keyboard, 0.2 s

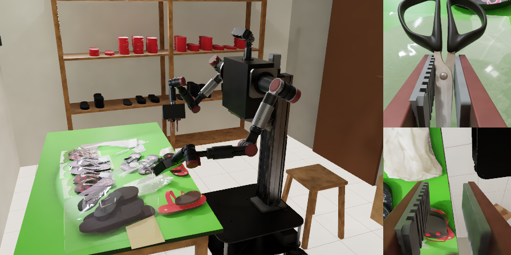R -104 733 1970, 7 93 -37, 98 -1 17, 21. L -170 807 1531, -55 68 48, 67 2 74, 11. Camera 868, 0 34 94, 100 0 0

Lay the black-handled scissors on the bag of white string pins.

R> x1 L> f1 x7
